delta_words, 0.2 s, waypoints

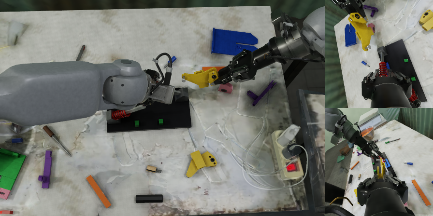R 140 835 395, -78 60 -17, 12 41 90, 18. L -16 904 403, 21 91 37, -23 41 -88, 26. Camera 996, 0 94 35, 100 0 0

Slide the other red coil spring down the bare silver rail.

R right 0 close 18 L right 17 down 11 tipaway 0 close 26
